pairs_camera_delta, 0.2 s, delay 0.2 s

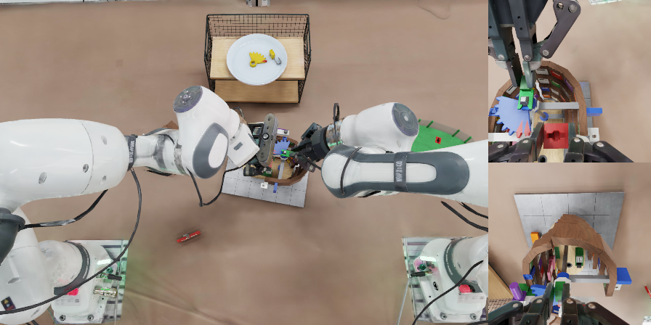R 140 -26 939, -47 19 87, -20 93 -31, 11. L 63 2 939, 51 36 78, -19 93 -30, 26. Camera 1065, -3 -32 -95

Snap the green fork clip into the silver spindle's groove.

R: position x=-1 y=+0 z=-1 rotation rx=+0.0 ry=+0.2 rz=+0.5 grip=+23 | L: position x=+0 y=+0 z=+0 rotation rx=+0.0 ry=+0.1 rz=+0.5 grip=+22
